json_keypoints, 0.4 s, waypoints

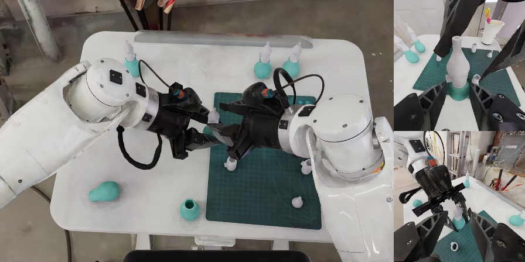R 433 -7 139, 46 69 -56, 82 -57 -4, 41. L 438 0 65, 8 -74 -67, -100 -10 -2, 37. Camera 0 0 855, 49 4 -87, 3 -100 -2
{"right": {"points": [377.8, -89.7, 206.3, 408.0, 10.4, 140.0, 457.8, -24.6, 137.8]}, "left": {"points": [427.7, 88.0, 145.4, 409.2, -3.1, 64.3, 466.4, 2.4, 65.4]}}

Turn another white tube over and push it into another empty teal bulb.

{"right": {"points": [340.1, -114.3, 179.3, 380.1, -17.1, 113.8, 427.1, -57.1, 112.1]}, "left": {"points": [427.7, 87.9, 145.4, 427.8, -1.3, 64.6, 447.7, 0.6, 65.0]}}
